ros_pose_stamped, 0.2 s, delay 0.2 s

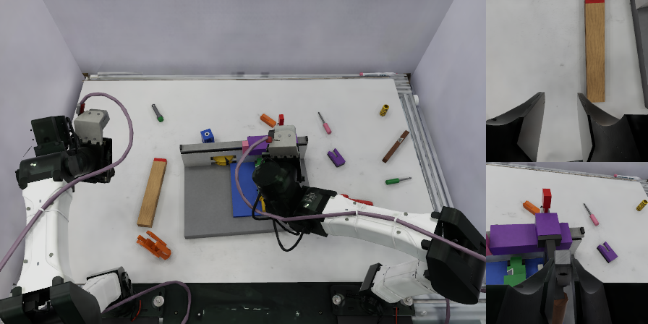R 303 -100 219, 97 -15 -18, -11 -97 20, 16. L 271 345 201, 64 -10 -76, -15 -99 0, 35. Camera -168 9 954, 52 0 -86, -1 -100 0
right_pose: {position: {x: 0.3028, y: -0.0997, z: 0.2191}, orientation: {x: 0.769, y: 0.020, z: 0.629, w: 0.115}}
right_gripper: {position: 0.0161}
left_pose: {position: {x: 0.2709, y: 0.3447, z: 0.2011}, orientation: {x: 0.936, y: -0.073, z: 0.343, w: 0.026}}
left_gripper: {position: 0.0353}

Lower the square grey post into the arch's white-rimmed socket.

right_pose: {position: {x: 0.3012, y: -0.1006, z: 0.2595}, orientation: {x: 0.770, y: 0.024, z: 0.629, w: 0.108}}
right_gripper: {position: 0.0000}
left_pose: {position: {x: 0.2709, y: 0.3448, z: 0.2011}, orientation: {x: 0.936, y: -0.073, z: 0.342, w: 0.026}}
left_gripper: {position: 0.0355}
